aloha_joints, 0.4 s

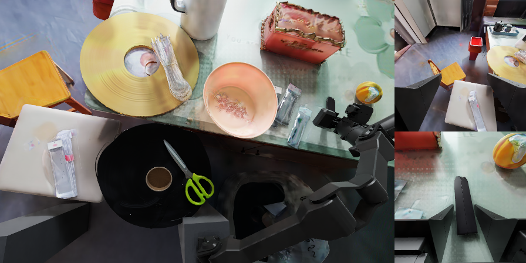R joints -56 149 124 -28 -23 -29, 408 -788 14, 64 -23 -74, -33 -95 2, 40. L joints 1 69 74 -44 -1 1, 351 314 288, 78 2 -63, 1 -100 -2, 86. Camera 230 -192 602, 20 -14 -97, -3 -99 14
[0.022, 1.204, 1.288, -0.767, -0.011, 0.021, 1.00, -0.979, 2.603, 2.161, -0.485, -0.410, -0.513, 0.47]

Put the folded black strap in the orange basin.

[0.022, 1.204, 1.288, -0.767, -0.011, 0.021, 1.00, -0.975, 2.592, 2.133, -0.465, -0.408, -0.509, 0.34]
